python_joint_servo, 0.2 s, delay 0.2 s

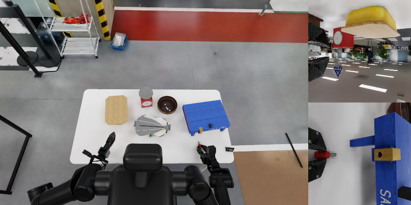R joints 47 -29 -22 -117 -29 20 13, 308 -409 19, 76 12 -63, 15 -99 0, 15. L joints 34 62 -30 -121 129 -25 -38, 355 218 145, 93 -37 0, 0 0 100, 20. Camera -88 -32 1374, 49 -2 -87, 0 -100 2
right.servo_j([0.826, -0.513, -0.376, -2.042, -0.502, 0.343, 0.225])
right.gripper.move(0.015)
left.servo_j([0.590, 1.078, -0.517, -2.120, 2.250, -0.441, -0.656])
left.gripper.move(0.020)

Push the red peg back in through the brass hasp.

right.servo_j([0.894, -0.519, -0.471, -2.177, -0.566, 0.436, 0.213])
right.gripper.move(0.000)
left.gripper.move(0.021)
